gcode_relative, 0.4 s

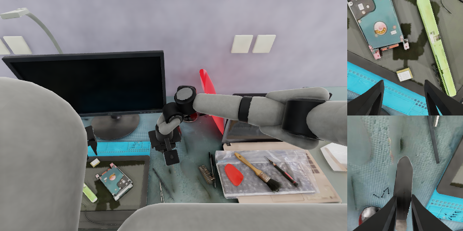R 423 94 75, 0 1 -100, -28 96 1, 17. L 379 358 110, -15 -10 -98, -49 87 -1, 50. Base. Camera 66 61 630, 70 0 -72, 0 -100 0

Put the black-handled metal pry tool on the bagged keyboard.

T1 G91 G1 X-4.7 Y-60.1 Z3.2 A-0.5 B0.2 C-0.2 S0.0
T2 G91 G1 X-9.9 Y-1.1 Z22.0 A-2.4 B4.6 C10.5 S51.4
